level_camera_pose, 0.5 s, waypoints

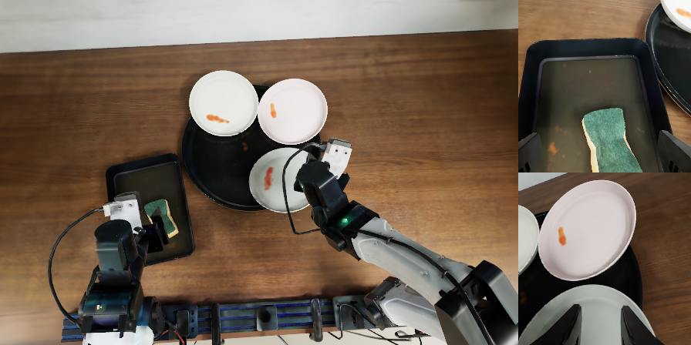R 123 800 337, -1 54 84, 96 25 -15, 25. L -253 795 206, -10 62 78, 98 -5 17, 75. Camera 929, 0 93 36, 100 0 0
R531700334499554584596525485025 L437699302490562578598495517075

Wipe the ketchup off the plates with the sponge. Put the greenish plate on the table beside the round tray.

R517701344493566575583545467024 L437697300488575565598496522074
